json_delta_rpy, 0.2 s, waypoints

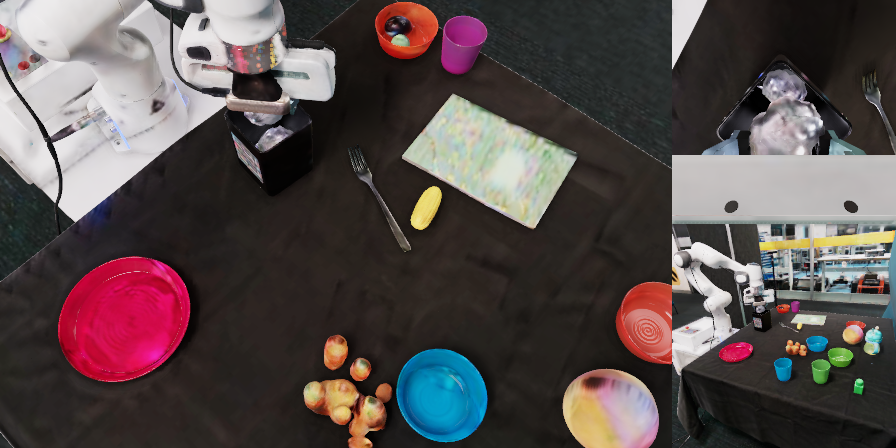R 328 43 159, 1 1 -100, 82 57 1, 54. Camera 749 -270 775, -31 34 -89, 74 67 0

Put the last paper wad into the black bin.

{"arm": {"position": {"x": 3.6, "y": -2.6, "z": -23.7}, "rotation": {"roll": -0.2, "pitch": 0.8, "yaw": -0.4}, "grip": 0.63}}
